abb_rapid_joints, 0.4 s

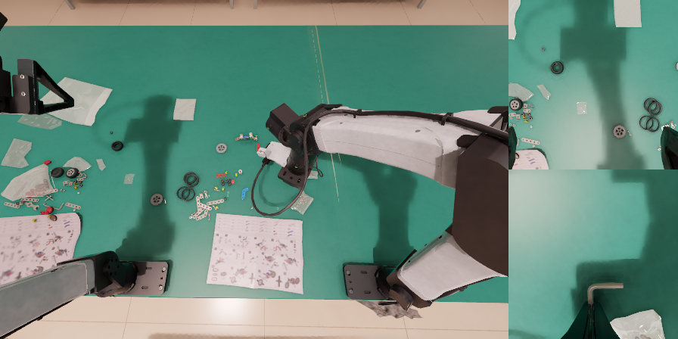R joints 38 110 69 -50 0 -22, 259 -105 14, -1 -2 -100, 87 -50 0, 2. L joints 12 77 99 -85 6 12, 271 349 314, 46 -1 -89, -2 -100 0, 98. Camera 52 -3 556, 39 2 -92, 2 -100 -1
T_ROB_R: MoveAbsJ [38.4,110.4,68.8,-49.7,0.1,-21.8], vmax, fine, tool0;
T_ROB_R: g_MoveTo 2.1;
T_ROB_L: MoveAbsJ [12.1,76.8,98.5,-84.9,6.0,11.7], vmax, fine, tool0;
T_ROB_L: g_MoveTo 98.2;

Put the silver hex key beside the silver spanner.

T_ROB_R: MoveAbsJ [26.8,112.0,80.9,-53.9,0.5,-50.8], vmax, fine, tool0;
T_ROB_R: g_MoveTo 0.0;
